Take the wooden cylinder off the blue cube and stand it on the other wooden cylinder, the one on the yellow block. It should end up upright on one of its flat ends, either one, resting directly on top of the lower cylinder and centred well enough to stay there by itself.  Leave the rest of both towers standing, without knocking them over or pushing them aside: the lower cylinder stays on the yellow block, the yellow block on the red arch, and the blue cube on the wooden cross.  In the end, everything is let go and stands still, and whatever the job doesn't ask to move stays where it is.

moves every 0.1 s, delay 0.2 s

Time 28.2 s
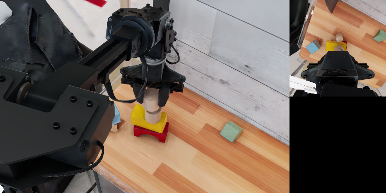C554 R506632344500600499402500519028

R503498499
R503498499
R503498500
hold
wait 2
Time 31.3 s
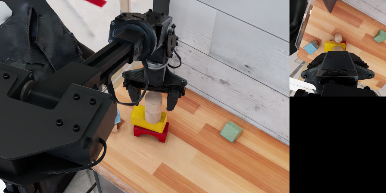C554 R507634343500600498402500519052

R501467502
R501477502
R501488501
R501493501
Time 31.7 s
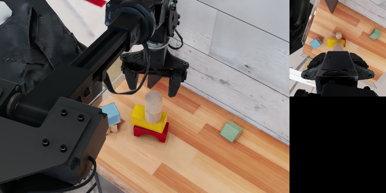C554 R506623344499600498402500519055

R500496500
R501496500
R501496501
R501496500
R500497500
R500497500
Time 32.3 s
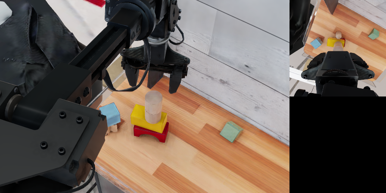C554 R507621344500600498402500519055

hold
hold
hold
hold
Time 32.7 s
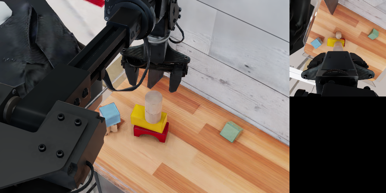C554 R507621344500600499402500519055

hold
hold
hold
hold
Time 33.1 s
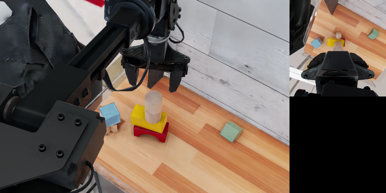C554 R507621344500600499402500519055

hold
hold
hold
hold
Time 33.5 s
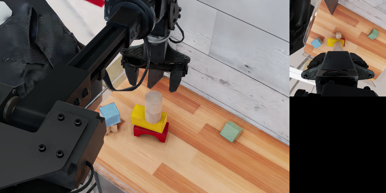C554 R507621344500600499402500519055

hold
hold
hold
hold
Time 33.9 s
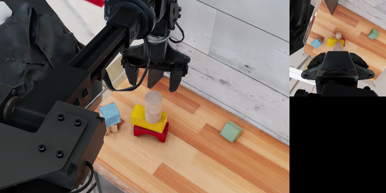C554 R507621344500600499402500519055

done
